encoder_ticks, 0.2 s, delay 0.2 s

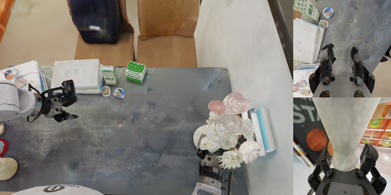R joints -130 -97 117 -119 102 9 13, 282 -423 143, 94 -31 -12, 31 95 0, 103. L joints 38 -36 -33 -111 26 -22 -61, 388 131 169, 17 -47 -86, -94 -34 0, 50. Camera 161 -176 871, 37 2 -93, 1 -100 -2
572,942,3375,697,3208,2151,2193,103,2484,1636,1673,781,2342,1798,1357,50

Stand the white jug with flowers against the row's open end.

425,913,3347,652,3222,2152,2288,104,2484,1636,1673,781,2342,1798,1357,50
